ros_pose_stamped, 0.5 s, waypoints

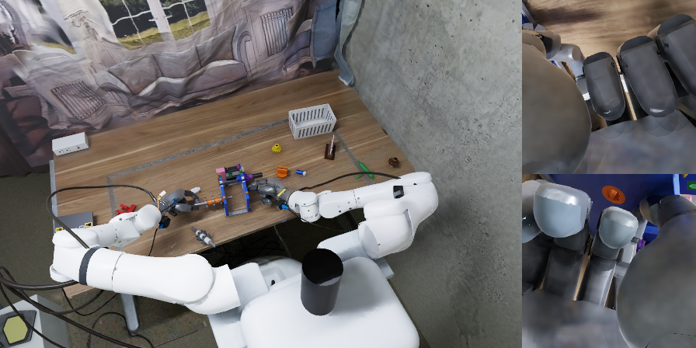R 469 -20 100, 31 93 -20, -51 34 79, 0, tips -40 -162 224, -40 -166 224, -8 -128 156, 13 -124 144, 20 -139 139. L 482 179 67, -28 -62 -73, 91 7 -40, 11, tips -48 161 221, -48 180 222, -16 144 139, 0 148 130, 17 150 127. Camera -195 170 1238, 52 -19 -83, -34 -94 0
right_pose: {position: {x: 0.4691, y: -0.0201, z: 0.1001}, orientation: {x: -0.119, y: 0.766, z: 0.562, w: 0.289}}
right_gripper: {position: 0.0000}
right_thumb: {thumb_x: -0.0400, thumb_y: -0.1617, thumb_z: 0.2245}
right_index: {index_x: -0.0401, index_y: -0.1664, index_z: 0.2241}
right_middle: {middle_x: -0.0081, middle_y: -0.1280, middle_z: 0.1560}
right_ring: {ring_x: 0.0127, ring_y: -0.1242, ring_z: 0.1441}
right_little: {little_x: 0.0202, little_y: -0.1393, little_z: 0.1391}
left_pose: {position: {x: 0.4816, y: 0.1789, z: 0.0667}, orientation: {x: 0.583, y: 0.725, z: -0.353, w: 0.092}}
left_gripper: {position: 0.0114}
left_thumb: {thumb_x: -0.0478, thumb_y: 0.1606, thumb_z: 0.2209}
left_index: {index_x: -0.0484, index_y: 0.1796, index_z: 0.2215}
left_middle: {middle_x: -0.0164, middle_y: 0.1437, middle_z: 0.1387}
left_ring: {ring_x: 0.0004, ring_y: 0.1479, ring_z: 0.1297}
left_little: {little_x: 0.0173, little_y: 0.1503, little_z: 0.1265}

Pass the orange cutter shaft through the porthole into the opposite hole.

right_pose: {position: {x: 0.4693, y: -0.0205, z: 0.1000}, orientation: {x: -0.119, y: 0.766, z: 0.562, w: 0.289}}
right_index: {index_x: -0.0401, index_y: -0.1664, index_z: 0.2240}
right_middle: {middle_x: -0.0081, middle_y: -0.1280, middle_z: 0.1559}
left_pose: {position: {x: 0.4800, y: 0.1647, z: 0.0673}, orientation: {x: 0.586, y: 0.721, z: -0.358, w: 0.092}}
left_gripper: {position: 0.0000}
left_thumb: {thumb_x: -0.0480, thumb_y: 0.1602, thumb_z: 0.2211}
left_index: {index_x: -0.0483, index_y: 0.1793, index_z: 0.2214}
left_little: {little_x: 0.0173, little_y: 0.1503, little_z: 0.1266}
